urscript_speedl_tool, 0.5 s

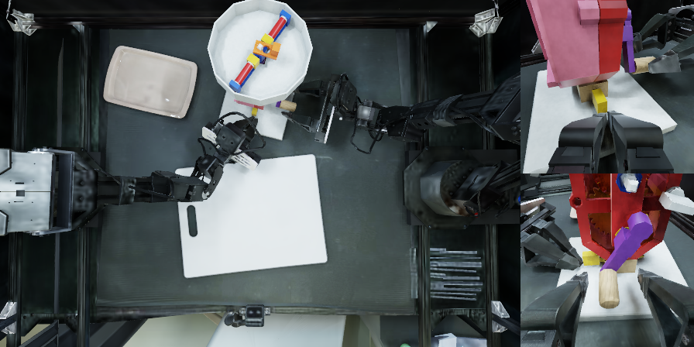R 73 629 187, -95 19 25, 26 1 97, 50. L -12 674 152, 54 35 77, 82 -1 -57, 0. Camera 701, 1 100 3, 100 -1 0

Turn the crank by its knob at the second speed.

speedl(in_tool([0.000, 0.000, 0.001, -0.01, 0.01, -0.02]), a=5) # right
rq_move(255) # right
speedl(in_tool([0.000, 0.000, 0.000, 0.00, 0.00, 0.00]), a=5) # left
rq_move(255) # left
